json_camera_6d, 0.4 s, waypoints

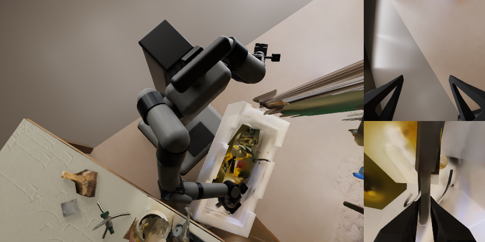R 205 392 1275, -16 26 95, 65 75 -9, 21. L 469 -391 1521, 41 -34 85, -1 93 38, 89. Base. Camera 1134, 0 -18 -98
{"right": {"position": [0.205, 0.392, 1.275], "rotation": [0.740, -0.606, 0.292, 0.653, 0.752, -0.092], "gripper": 0.021}, "left": {"position": [0.469, -0.391, 1.521], "rotation": [0.913, 0.162, -0.374, -0.010, 0.927, 0.376], "gripper": 0.089}, "base": [0.000, 0.000, 0.000]}

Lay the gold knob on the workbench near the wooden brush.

{"right": {"position": [0.195, 0.375, 1.277], "rotation": [0.771, -0.564, 0.295, 0.607, 0.792, -0.071], "gripper": 0.016}, "left": {"position": [0.470, -0.391, 1.521], "rotation": [0.913, 0.162, -0.374, -0.010, 0.927, 0.376], "gripper": 0.089}, "base": [0.000, 0.000, 0.000]}
